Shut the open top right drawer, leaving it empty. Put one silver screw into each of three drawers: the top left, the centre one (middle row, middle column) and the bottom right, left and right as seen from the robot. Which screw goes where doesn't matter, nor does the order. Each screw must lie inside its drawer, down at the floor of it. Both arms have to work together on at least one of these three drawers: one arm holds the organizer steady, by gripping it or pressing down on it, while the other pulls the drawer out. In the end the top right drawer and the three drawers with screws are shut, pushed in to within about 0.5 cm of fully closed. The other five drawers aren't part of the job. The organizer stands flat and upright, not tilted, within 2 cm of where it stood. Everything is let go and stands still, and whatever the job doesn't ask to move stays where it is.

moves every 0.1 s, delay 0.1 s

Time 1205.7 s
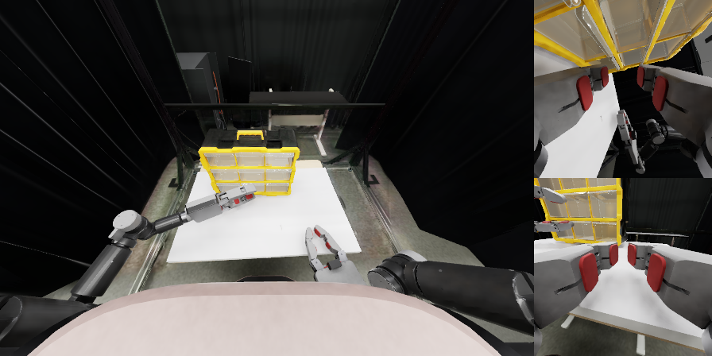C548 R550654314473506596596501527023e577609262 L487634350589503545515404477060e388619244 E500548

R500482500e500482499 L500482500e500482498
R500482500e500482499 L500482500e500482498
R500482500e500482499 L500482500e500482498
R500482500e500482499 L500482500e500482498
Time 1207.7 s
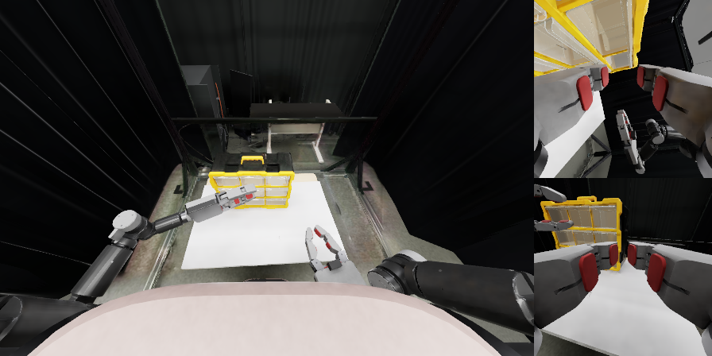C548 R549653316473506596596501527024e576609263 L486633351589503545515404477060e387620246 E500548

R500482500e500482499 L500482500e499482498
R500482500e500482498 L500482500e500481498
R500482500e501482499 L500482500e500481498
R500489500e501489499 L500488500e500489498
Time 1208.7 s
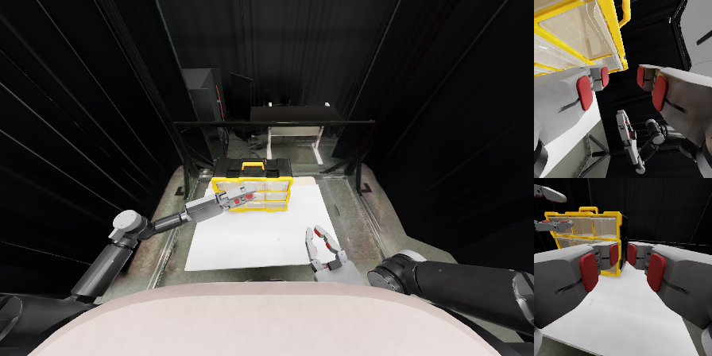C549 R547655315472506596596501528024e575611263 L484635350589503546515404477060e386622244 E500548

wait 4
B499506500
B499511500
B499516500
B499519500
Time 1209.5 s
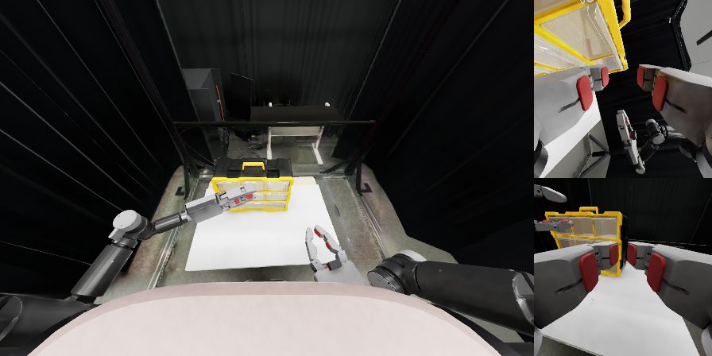C549 R547655315472506596596501528024e574611263 L484635350589503546515404477060e386622244 E500548

B500519500
B500519500
B500519500
B499519500
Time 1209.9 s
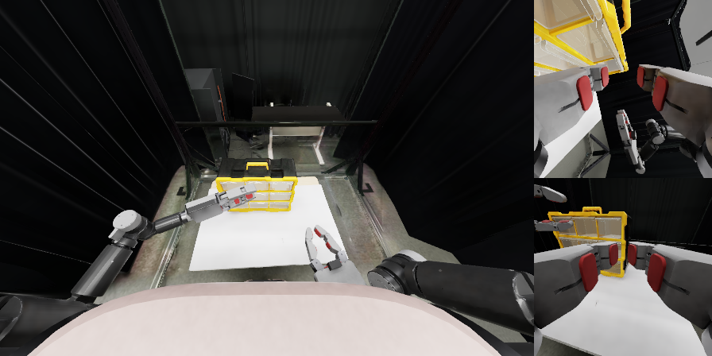C548 R547656315472506596596501528024e575612263 L484636350589503546515404477060e386622244 E500548

B499519500
B499519500
B499519500
B500520500
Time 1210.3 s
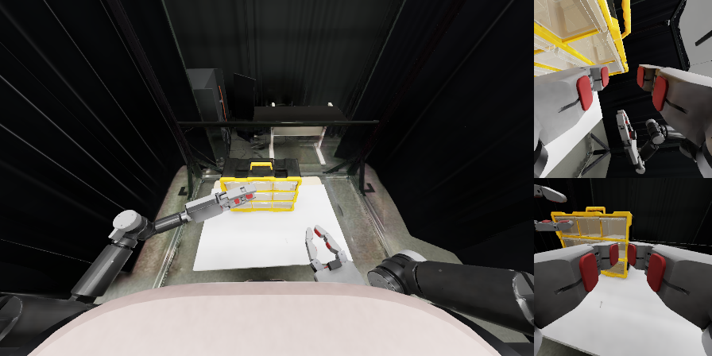C548 R549656317473506596596501527024e576612265 L486636352589503545515404477060e388622247 E500548

B500520500
B500520500
B499519500
B499519500
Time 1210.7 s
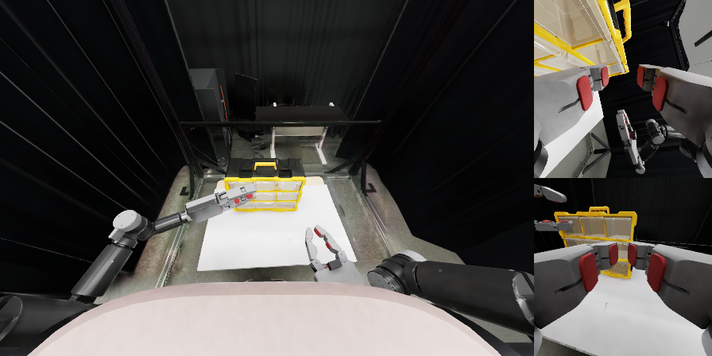C549 R551658310473506596596501527024e578614258 L488638346590503544515404477060e389625241 E500548

B499519500
B499519500
B499519500
B499519500
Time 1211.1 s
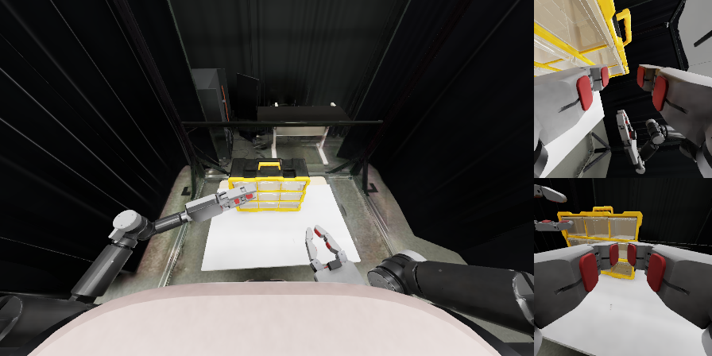C549 R549653313473506596596501527024e576609261 L486633349589503545515404477060e387619243 E500548

B500519500
B500519500
B500519500
B499520500
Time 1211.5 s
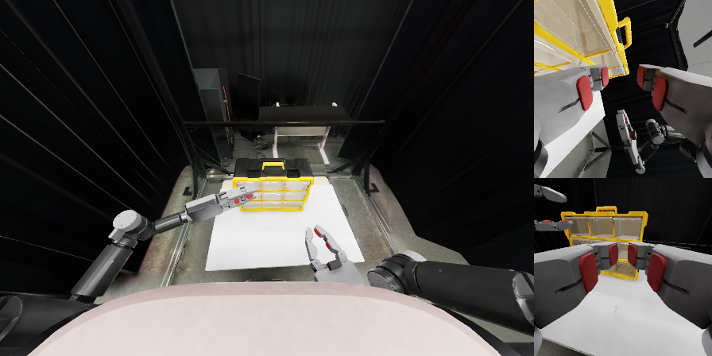C549 R548656315472506596596501528024e575612263 L485636350589503546515404477060e387622244 E500548

B499514500
B499510500
hold
hold
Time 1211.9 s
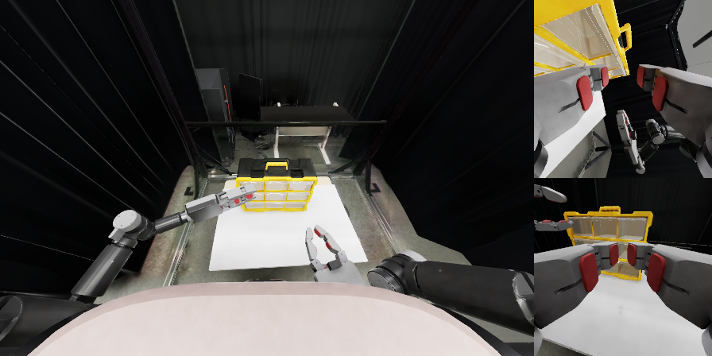C548 R548655315472506596596501528024e576611264 L485635350589503546515404477060e388621243 E500548

hold
hold
hold
hold
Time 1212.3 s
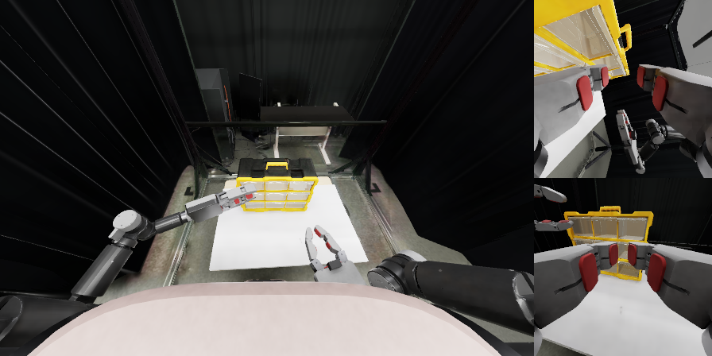C548 R549655315472506596596501528023e576611264 L485635350589503546515404477060e388621243 E500548

hold
hold
hold
hold
hold
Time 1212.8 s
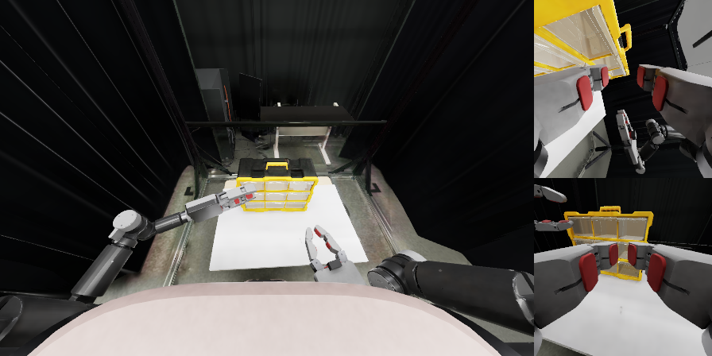C548 R549655315472506596596501528024e576611264 L485635350589503546515404477060e388621243 E500548

hold
hold
hold
hold
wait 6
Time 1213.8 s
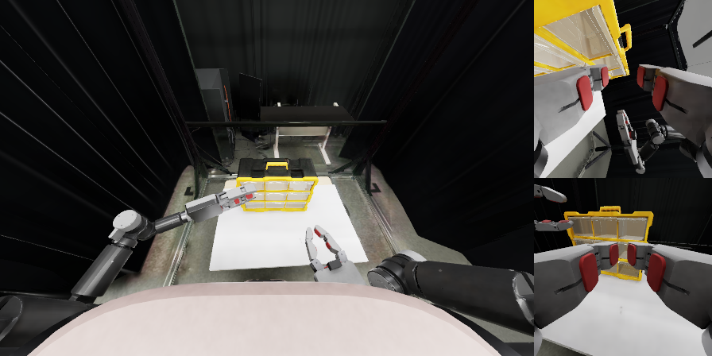C548 R549655315472506596596501528024e576611264 L485635350589503546515404477060e388621243 E500548

hold
hold
hold
hold
hold
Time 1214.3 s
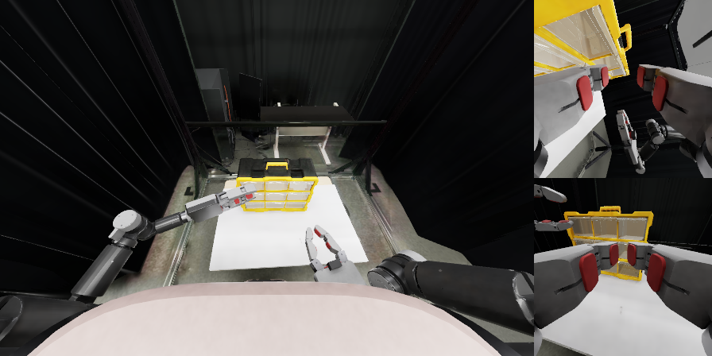C548 R549655315472506596596501528024e576611264 L485635350589503546515404477060e388621243 E500548

hold
hold
hold
hold
hold
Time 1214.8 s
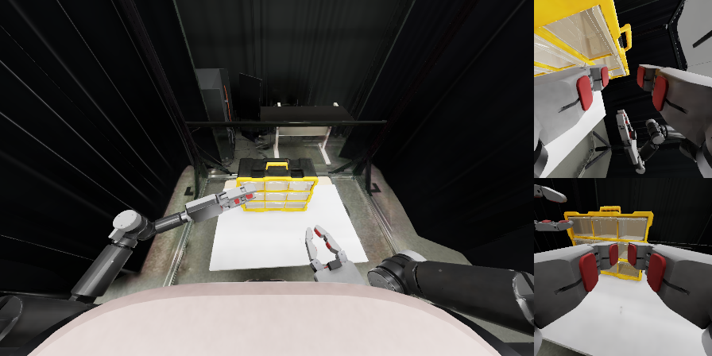C548 R549655315472506596596501528023e576611264 L485635350589503546515404477060e388621243 E500548

hold
hold
hold
hold
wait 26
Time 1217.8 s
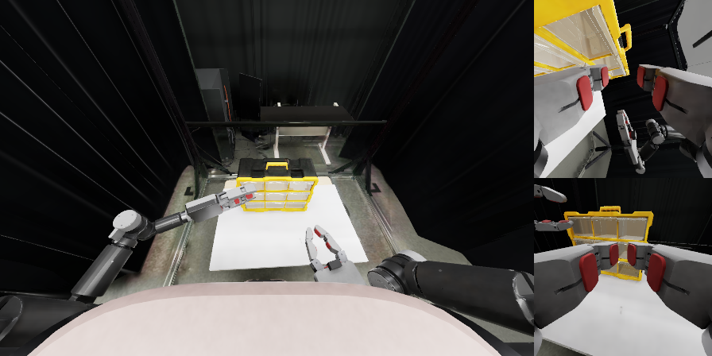C548 R549655315472506596596501528024e576611264 L485635350589503546515404477060e388621243 E500548

hold
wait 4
L500500503
L500501506
L500501507
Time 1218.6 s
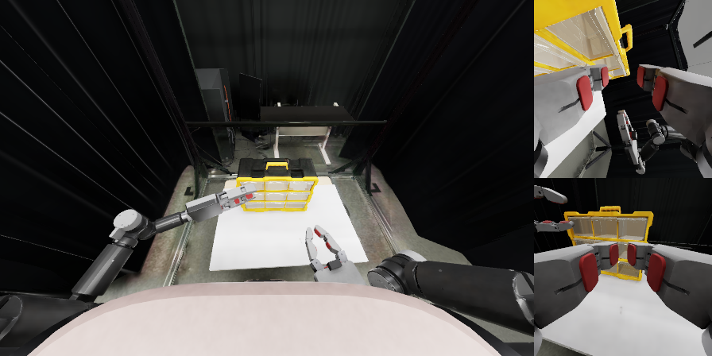C548 R549655315472506596596501528024e576611264 L485635351589503546515404477060e388621244 E500548

L501500506
L501500505
L500500504
L500500504
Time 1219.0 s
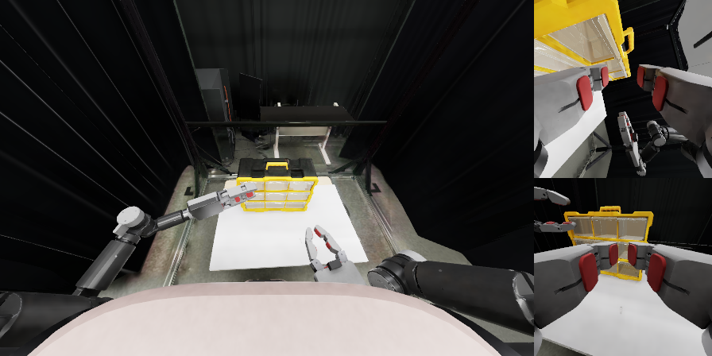C548 R549655315472506596596501528024e576611264 L485636353589503546515404477060e388620247 E500548

L500500504
L500500504
L500500504
L501500503
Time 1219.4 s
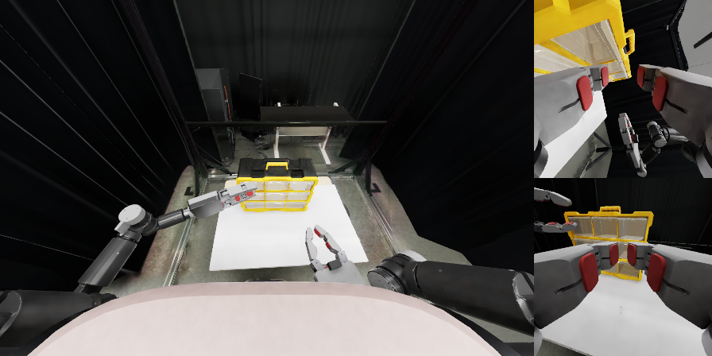C548 R549655315472506596596501528024e576611264 L485636355589503546515404477060e389620248 E500548

L501499503
L500499503
L500500503
L500500502
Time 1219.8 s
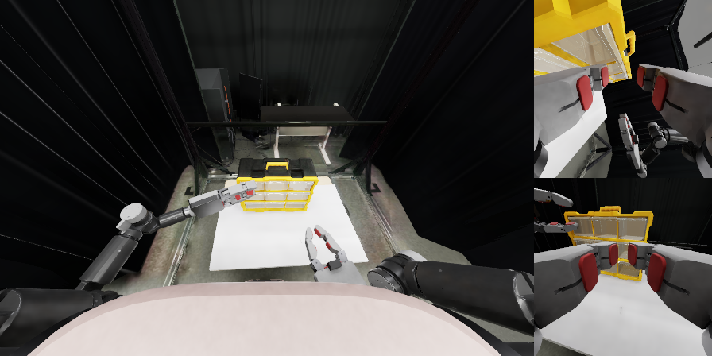C548 R549655315472506596596501528024e576611264 L485636356589503546515404477060e389619250 E500548

L500499502
L500499502
L500499502
L500500502
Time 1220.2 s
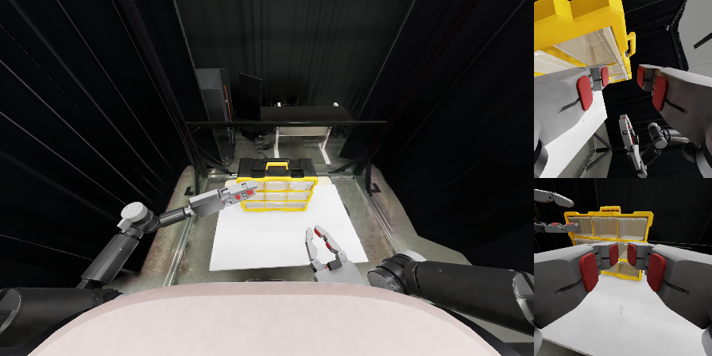C548 R549655315472506596596501528024e576611264 L485636357589503546515404477060e389619251 E500548

L500500503
L500499503
L500499503
hold
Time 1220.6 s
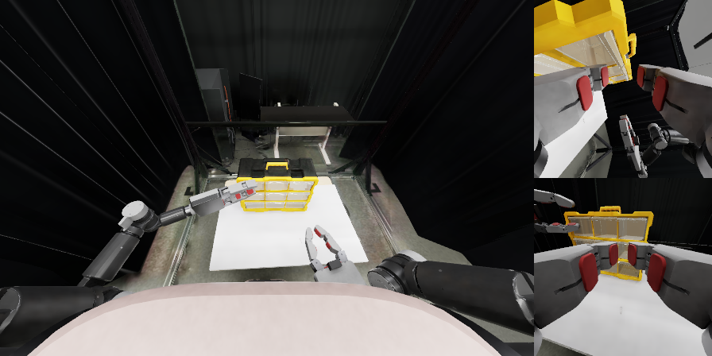C548 R549655315472506596596501528023e576611264 L485637358589503546515404477060e389619252 E500548

hold
hold
hold
hold
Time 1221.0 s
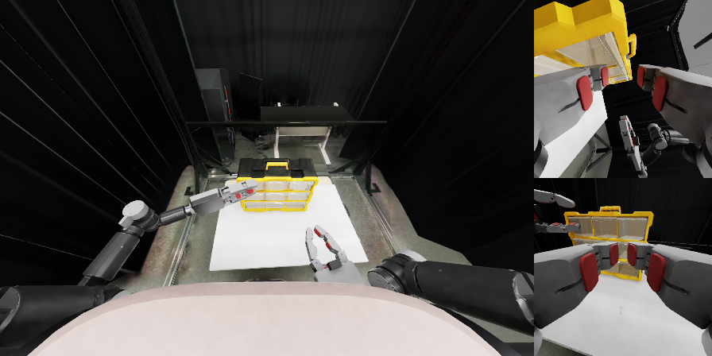C548 R549655315472506596596501528023e576611264 L485637358589503546515404477060e389619252 E500548

hold
hold
hold
hold
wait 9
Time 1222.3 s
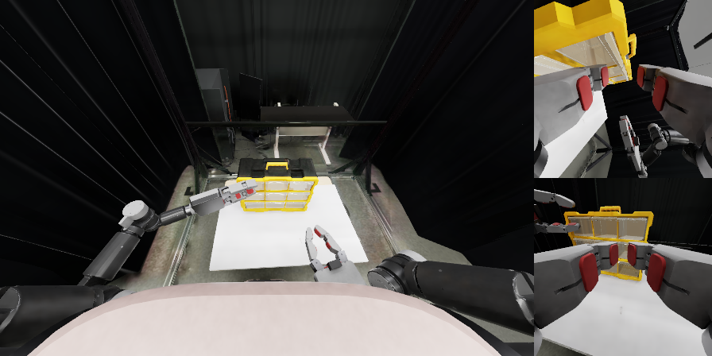C548 R549655315472506596596501528024e576611264 L485637358589503546515404477060e389619252 E500548

hold
hold
hold
hold
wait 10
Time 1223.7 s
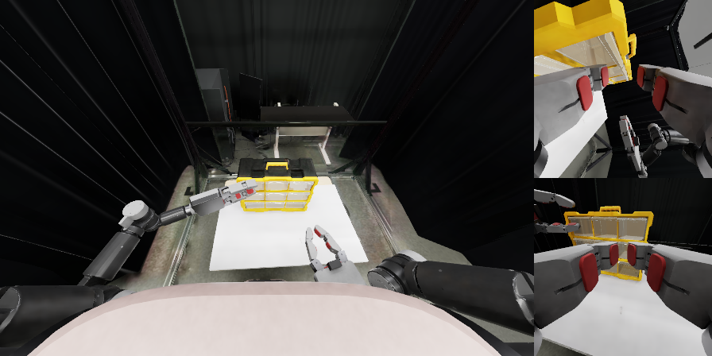C548 R549655315472506596596501528024e576611264 L485637358589503546515404477060e389619252 E500548

hold
hold
hold
hold
hold
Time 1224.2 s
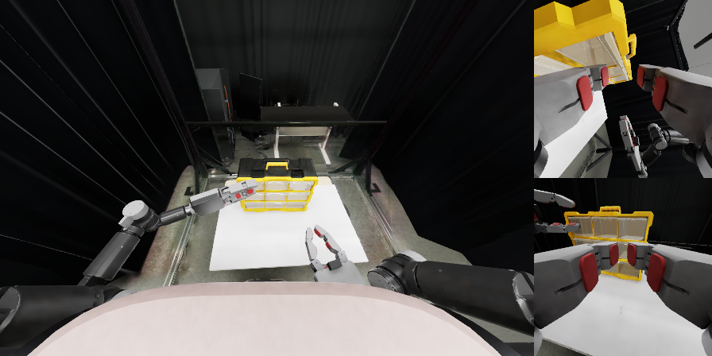C548 R549655315472506596596501528024e576611264 L485637358589503546515404477060e389619252 E500548

hold
hold
hold
hold
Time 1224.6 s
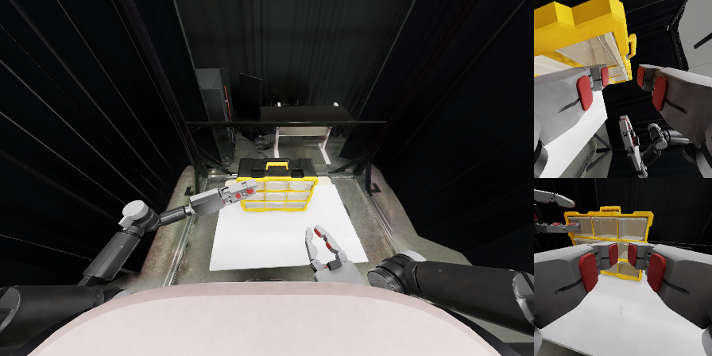C548 R549655315472506596596501528024e576611264 L485637358589503546515404477060e389619252 E500548

hold
hold
hold
hold
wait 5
